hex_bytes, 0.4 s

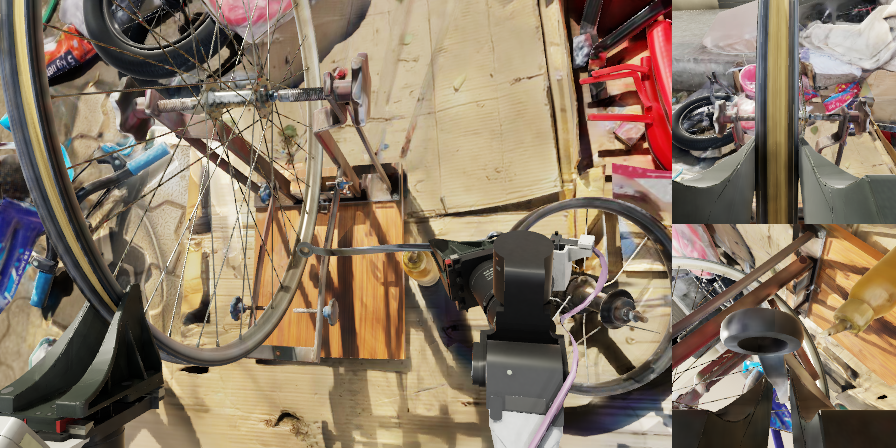R -63 719 125, -33 67 66, 2 70 -71, 12. L -310 379 35, 4 -22 97, 100 3 -4, 28. Camera 958, -28 94 22, 96 28 0

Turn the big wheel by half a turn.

800800800800800800FFF7FE7F77FD800800800B8C
